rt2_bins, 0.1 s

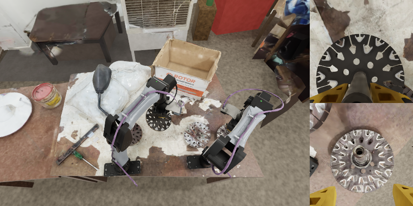R 140 -374 192, 11 -4 -99, 66 -74 10, 56. L 233 -19 199, -5 -16 -99, -95 31 0, 17. Camera -146 46 976, 49 -3 -87, -8 -100 -2

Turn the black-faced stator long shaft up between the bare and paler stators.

0 128 128 128 128 128 128 103 117 128 126 122 133 135 244
